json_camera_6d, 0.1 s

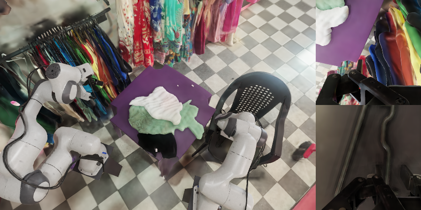R 556 258 1611, -17 47 87, -89 -44 6, 35. L -373 -141 1081, 18 0 98, -94 -30 17, 88. Camera 1292, 0 -43 -90
{"right": {"position": [0.556, 0.258, 1.611], "rotation": [-0.413, 0.766, -0.492, -0.895, -0.442, 0.063], "gripper": 0.035}, "left": {"position": [-0.373, -0.141, 1.081], "rotation": [-0.291, 0.955, 0.050, -0.940, -0.296, 0.170], "gripper": 0.088}}

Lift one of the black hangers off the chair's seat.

{"right": {"position": [0.560, 0.256, 1.618], "rotation": [-0.416, 0.779, -0.470, -0.897, -0.436, 0.071], "gripper": 0.036}, "left": {"position": [-0.373, -0.141, 1.080], "rotation": [-0.291, 0.955, 0.050, -0.940, -0.296, 0.170], "gripper": 0.088}}
